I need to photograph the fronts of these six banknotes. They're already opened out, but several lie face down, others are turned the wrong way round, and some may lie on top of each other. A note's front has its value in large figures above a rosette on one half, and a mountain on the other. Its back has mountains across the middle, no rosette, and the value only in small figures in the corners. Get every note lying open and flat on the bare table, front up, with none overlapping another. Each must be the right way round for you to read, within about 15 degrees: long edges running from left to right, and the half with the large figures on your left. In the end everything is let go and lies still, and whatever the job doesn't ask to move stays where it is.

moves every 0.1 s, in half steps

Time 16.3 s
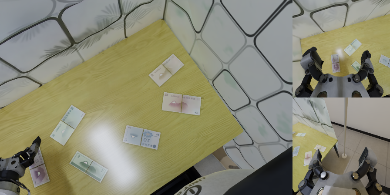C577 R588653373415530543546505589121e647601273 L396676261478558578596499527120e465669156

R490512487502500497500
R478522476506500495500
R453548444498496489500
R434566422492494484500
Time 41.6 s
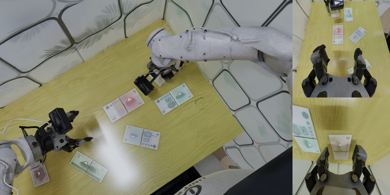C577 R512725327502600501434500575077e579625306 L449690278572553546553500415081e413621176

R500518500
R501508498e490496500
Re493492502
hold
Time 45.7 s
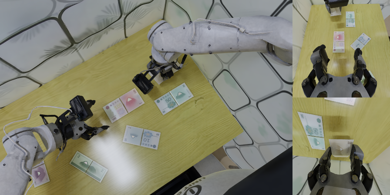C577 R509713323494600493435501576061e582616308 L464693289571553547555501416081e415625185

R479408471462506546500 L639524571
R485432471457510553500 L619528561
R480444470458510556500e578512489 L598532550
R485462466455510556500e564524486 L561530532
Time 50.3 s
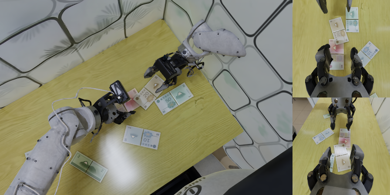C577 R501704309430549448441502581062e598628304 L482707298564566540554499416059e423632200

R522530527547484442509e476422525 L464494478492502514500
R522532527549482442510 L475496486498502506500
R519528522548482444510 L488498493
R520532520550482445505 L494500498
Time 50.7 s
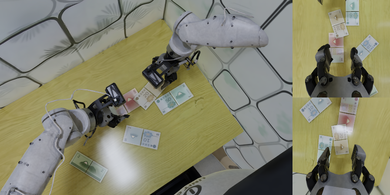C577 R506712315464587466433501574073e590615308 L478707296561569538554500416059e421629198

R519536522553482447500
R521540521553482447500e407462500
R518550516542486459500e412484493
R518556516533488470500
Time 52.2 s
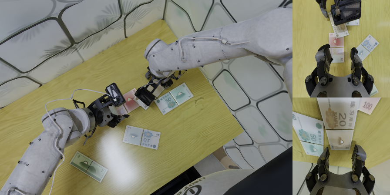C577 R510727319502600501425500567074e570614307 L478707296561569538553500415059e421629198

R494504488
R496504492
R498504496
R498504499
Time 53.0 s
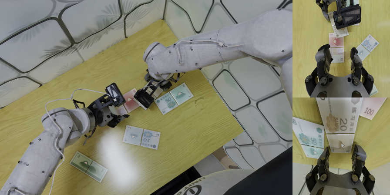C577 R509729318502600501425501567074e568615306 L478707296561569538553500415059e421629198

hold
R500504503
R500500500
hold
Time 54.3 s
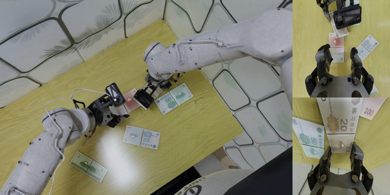C577 R509728318502600501425501566061e568614306 L478707296561569538553500415059e421629198

R500496500500500500494
R500498503500500500504
hold
R504482505 L493504482499502502500
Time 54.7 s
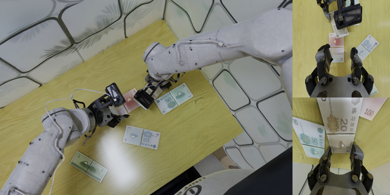C577 R510728318502600500425501566061e569613306 L478707295561569538553500415059e420629197

R504468508500502500500 L487508465498504503500
R523454533500518500500 L470514427493518512500
R540450553500532500500 L461516402489534521500
R549474570502538501500 L454514399487544530500
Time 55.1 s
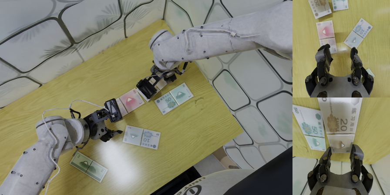C577 R515720325502600500436501577061e574609308 L473711280558578523537500407059e417625193

R547500566502536501500 L457510404488550536500
R541526549500526500500 L461508410492554540500
R530540533500514500500 L463506414497556540500
R515536514 L464508415500556540500e488452496
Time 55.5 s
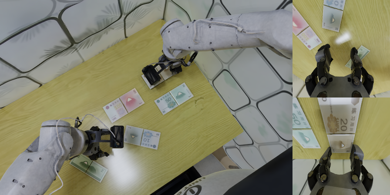C577 R522725333501600500448501586061e578612308 L467714260537593500499501400059e415618191

R508526506 L466510416504558541500e488450496
R497512500 L464516415507558540500
R498504499 L467520415511556538500
L477534422509542527500
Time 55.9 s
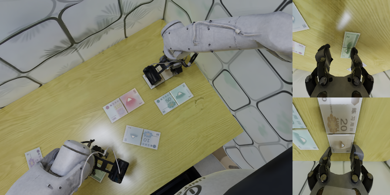C577 R523727334502600500449501586061e577613308 L460720243507600498460501409059e413612188

L484546432507530518500e496486492
L493544457502514507500e501486516
L497532478
L497514498
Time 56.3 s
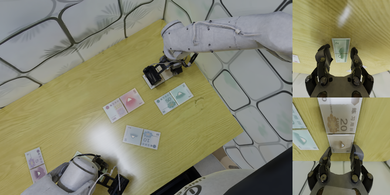C577 R523727334502600500449501586061e577613308 L458727235502600500451501413059e412611188

L500506497
L502502497
L502502497
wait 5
R500500500500500500517 L501506498
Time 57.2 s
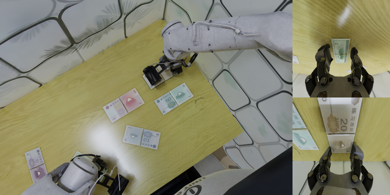C577 R523727334501600500449501586063e577613308 L458728235502600500451501413059e413611189

R500498500501500498517 L502510497
R500498500501500498513 L502508497
R500494500 L500506500e505480529
R500490500 L499504502e506476535
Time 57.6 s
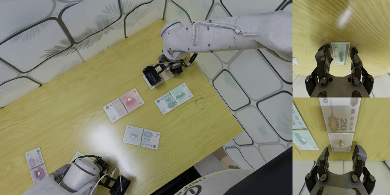C577 R522726334502600500448501586077e577613308 L459730234503600500451501413059e413610191

R502490501 L492500504
R504490501 L495500504
R504488501 L498502503
R503486500 L498502503e506484525
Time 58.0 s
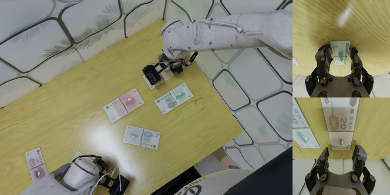C577 R522724334502600501448500586077e578612308 L459730234503600500451501413059e413609193

R503486500 L499502502e507482528
R503486500 L495502504
R500500500 L500500500
R500500500
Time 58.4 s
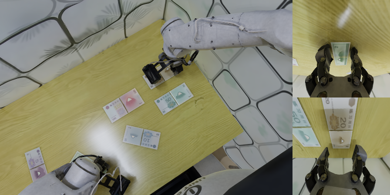C577 R522723334502600501449500586077e578610308 L459730234502600500451501413058e414607196

hold
hold
R503494500
R503488500
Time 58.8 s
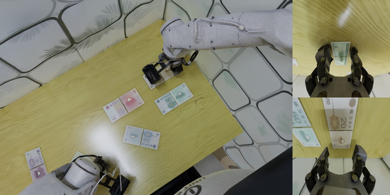C577 R522722334502600501449501586077e578610308 L459730234502600500451501413058e414607196

R502490501
R502490501 L501500498498500499483
R503488500 L501500498498500499483e505488516
R502490501 L498502499500500500488e505486519
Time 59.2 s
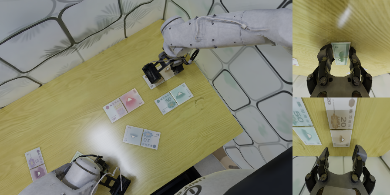C577 R522720334502600501449500586077e579609308 L460730234503600500451501413048e414606197

R500500500 L500500500
R500500500 L500500500500500500500
hold
L500500500500500500514
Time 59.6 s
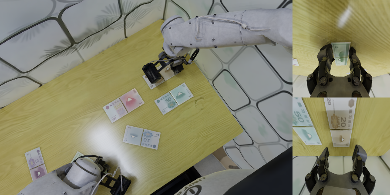C577 R522720334502600500449501586077e579609308 L460730234503600500451501413049e415605199

hold
L499500502500500500496e496508489
L500500503501500498488e496508489
L500500503501498498491
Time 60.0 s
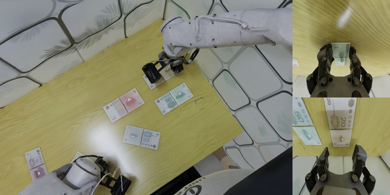C577 R522720334502600501449501586077e579609308 L460730234504600500451502413049e415606198

hold
hold
hold
hold
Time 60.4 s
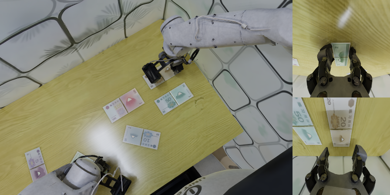C577 R522720334502600501449501586077e579609308 L460730234504600500452502413049e415606197

hold
hold
hold
R496482492 L499480502500500500493
R494464485 L500462503499500502493
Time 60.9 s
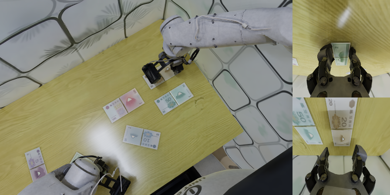C577 R522718332503600500449501586077e580607308 L460728233503600499452500412048e414604196

R473446449491500516500 L512422517496494492493
R459440418483500529500 L522392527495488484490
R449446398476500542500 L524394544490476467490e499428484
R447456392472500547500 L529412547485466453504e505444496
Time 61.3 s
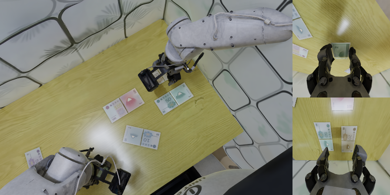C577 R513707316480597487448501586077e590604308 L465709238523597491464500407048e413595192

R448468390471500548495 L516434552486460449500
R447474389470500550495 L519448547486456446500
R447482384468500549500 L520460546491454443500
R447488384469500547500e536560490 L523468543495456441500e496522495
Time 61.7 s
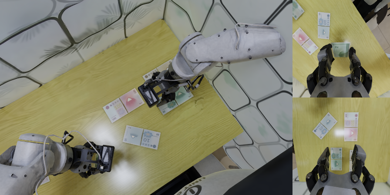C577 R501702294448580468448500585073e600610307 L469696249562578497494501400048e412595190

R445494385470500543500e517568491 L524474538499456439500e496530492
R441498382471500541500 L522480537502458441500
R445506398480500530500 L526482535506456439500
R450514407487498517500 L528484536511456440500
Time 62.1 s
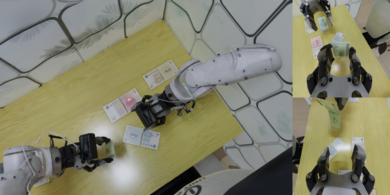C577 R489702274431558458448501586073e599621306 L472689259587544523525501403048e412604188

R462514441494498508500 L529488535515458444500
R474514465 L529490535518460446500
R487508490 L528494529517468458500
R496504495 L527498523514476468500
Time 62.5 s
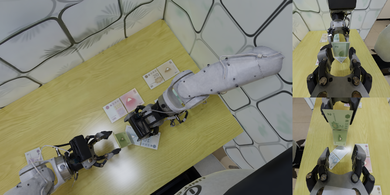C577 R485703268430556456447501585073e594625306 L474686265587510549549500413048e413617186

L525496519510486480500
L522500514504494488500e508530499
L513496510502498494500e504516495
L505498504
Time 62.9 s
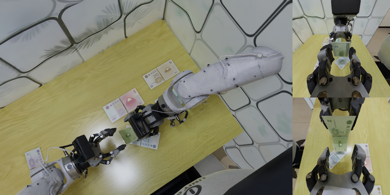C577 R485704268430556456447501585073e594625306 L476685267585502553553498415048e414622186

hold
hold
L502496501
L502496501
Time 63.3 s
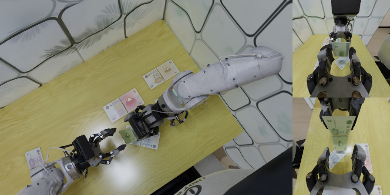C577 R485704268430556456448501585073e594625306 L476685267585502553553498415048e414622186

hold
hold
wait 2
R490514493499500502495
R482530484499500502495
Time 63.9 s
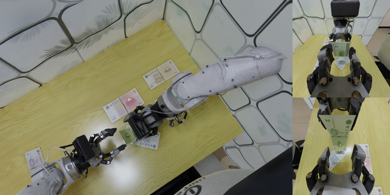C577 R483705267429555456448501585070e593626306 L477685267585501553553498415048e414622186

R480532480
R481524483
R487512490498500499477
R495502496500500500477
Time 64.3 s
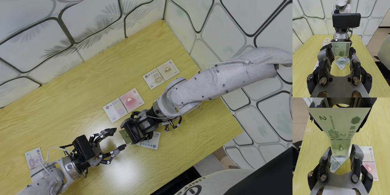C577 R481709264429555456448501585056e588629305 L477685267585501553553499415048e414622186

R497500500500500500485
R499500502500500500494
R499500502500500500494
R500500500500500500494
R500500500500500500504
R500500503 L500500500500500500520
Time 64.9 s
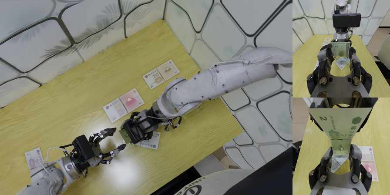C577 R480709264429555456447501585052e589629305 L476685267585501553553499415050e414622186

L500500500500500500520
R518492509 L484502491500500500515
R533484515 L466502482
R573488533507500488500 L427516467493504515500
